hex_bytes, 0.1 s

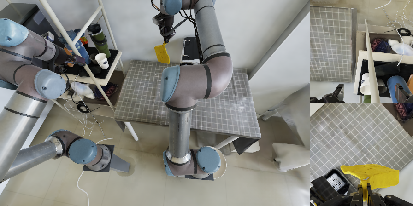R 52 570 771, 0 100 0, -62 0 78, 9. L -412 496 514, 4 87 49, -100 0 8, 88. Camera 930, -3 87 49, 100 4 0

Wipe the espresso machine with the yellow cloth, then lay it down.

800800804800800800FFF800800800800800800000
